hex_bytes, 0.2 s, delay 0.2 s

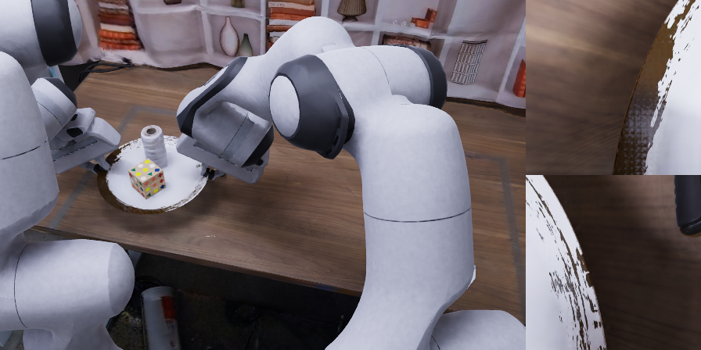R -126 814 789, -50 87 3, 86 50 -6, 5. L -385 815 809, 49 87 -3, 87 -49 -6, 8. Camera 897, 0 72 69, 100 0 0

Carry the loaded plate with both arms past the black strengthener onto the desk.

7FA6D18B37FF82E857F7D8526D47488177CF842EDE
